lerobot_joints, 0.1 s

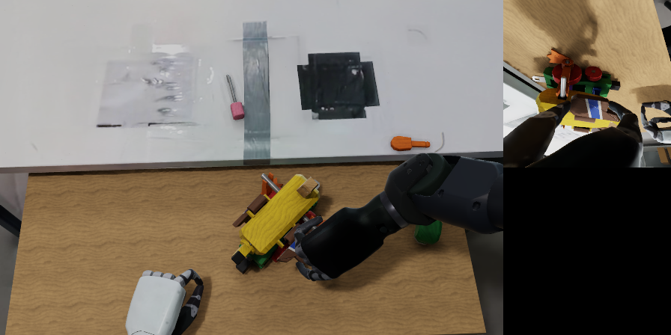R joints -88 -42 118 7 -87 -8 -58, 374 -102 76, 35 39 -85, -83 54 -9, 50, tips 0 95 172, 1 162 187, -13 98 116, -31 103 119, -51 105 116. L joints 13 12 -22 -17 66 5 10, 330 74 -9, 49 -71 -51, 77 7 64, 0, tips 37 100 170, 37 123 179, 37 94 119, 53 96 115, 70 102 112. Camera 126 -17 905, 42 2 -91, 4 -100 0
{"right_j1.pos": -87.9, "right_j2.pos": -41.9, "right_j3.pos": 117.7, "right_j4.pos": 6.7, "right_j5.pos": -86.8, "right_j6.pos": -8.2, "right_j7.pos": -57.8, "right_grip.pos": 57, "right_thumb_x.pos": 0.2, "right_thumb_y.pos": 94.9, "right_thumb_z.pos": 172.1, "right_index_x.pos": 1.2, "right_index_y.pos": 162.1, "right_index_z.pos": 187.3, "right_middle_x.pos": -13.1, "right_middle_y.pos": 97.9, "right_middle_z.pos": 116.4, "right_ring_x.pos": -30.8, "right_ring_y.pos": 102.8, "right_ring_z.pos": 119.0, "right_little_x.pos": -51.4, "right_little_y.pos": 104.5, "right_little_z.pos": 115.5, "left_j1.pos": 13.2, "left_j2.pos": 11.8, "left_j3.pos": -21.6, "left_j4.pos": -16.6, "left_j5.pos": 66.3, "left_j6.pos": 5.0, "left_j7.pos": 9.6, "left_grip.pos": 0, "left_thumb_x.pos": 36.9, "left_thumb_y.pos": 99.7, "left_thumb_z.pos": 169.9, "left_index_x.pos": 36.7, "left_index_y.pos": 122.7, "left_index_z.pos": 178.8, "left_middle_x.pos": 37.2, "left_middle_y.pos": 94.0, "left_middle_z.pos": 118.8, "left_ring_x.pos": 53.3, "left_ring_y.pos": 96.2, "left_ring_z.pos": 114.9, "left_little_x.pos": 70.4, "left_little_y.pos": 102.2, "left_little_z.pos": 111.5}

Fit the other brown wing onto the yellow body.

{"right_j1.pos": -88.6, "right_j2.pos": -40.6, "right_j3.pos": 118.6, "right_j4.pos": 7.7, "right_j5.pos": -86.9, "right_j6.pos": -7.6, "right_j7.pos": -58.8, "right_grip.pos": 1, "right_thumb_x.pos": 0.2, "right_thumb_y.pos": 94.8, "right_thumb_z.pos": 172.1, "right_index_x.pos": 1.2, "right_index_y.pos": 162.1, "right_index_z.pos": 187.3, "right_middle_x.pos": -13.1, "right_middle_y.pos": 97.9, "right_middle_z.pos": 116.4, "right_ring_x.pos": -30.8, "right_ring_y.pos": 102.8, "right_ring_z.pos": 119.0, "right_little_x.pos": -51.4, "right_little_y.pos": 104.5, "right_little_z.pos": 115.5, "left_j1.pos": 13.2, "left_j2.pos": 11.8, "left_j3.pos": -21.6, "left_j4.pos": -16.6, "left_j5.pos": 66.3, "left_j6.pos": 5.0, "left_j7.pos": 9.6, "left_grip.pos": 0, "left_thumb_x.pos": 36.9, "left_thumb_y.pos": 99.5, "left_thumb_z.pos": 170.0, "left_index_x.pos": 36.7, "left_index_y.pos": 122.3, "left_index_z.pos": 178.6, "left_middle_x.pos": 37.2, "left_middle_y.pos": 94.0, "left_middle_z.pos": 118.8, "left_ring_x.pos": 53.3, "left_ring_y.pos": 96.3, "left_ring_z.pos": 114.8, "left_little_x.pos": 70.4, "left_little_y.pos": 102.2, "left_little_z.pos": 111.4}
